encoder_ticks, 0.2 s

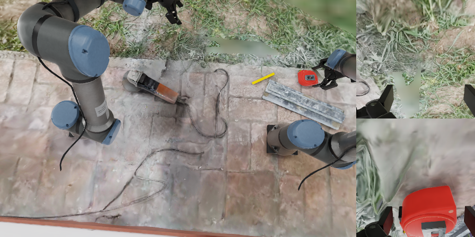R joints -113 -99 -133 -50 118 63, 319 -618 37, 0 50 -86, -100 0 0, 88. L joints -106 -111 -101 -50 62 -109, 530 58 152, 0 -50 -87, 100 0 0, 87. Camera -171 22 1122, 21 1 -98, 8 -100 1
766,923,529,1475,3386,2769,88,847,784,901,1484,2749,812,87

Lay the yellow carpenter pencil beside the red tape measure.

766,948,540,1442,3386,2770,88,847,784,901,1484,2749,812,88
